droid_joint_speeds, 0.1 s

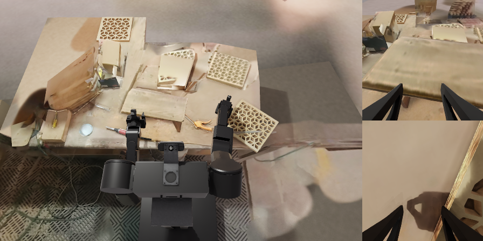R joints -38 6 -9 -44 -1 -13 71, 554 -315 22, 17 -7 -98, -40 -92 -1, 54. L joints -1 -4 1 113 5 0 -44, 447 223 220, 93 -1 -36, -1 -100 0, 54. Camera -183 -41 1359, 46 1 -89, 1 -100 -1

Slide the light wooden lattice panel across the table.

[0.09, 0.03, 0.04, -0.45, 0.04, -0.03, 0.45, 0.45, -0.16, -0.08, -0.05, 0.12, -0.02, -0.19, 0.09, 0.45]
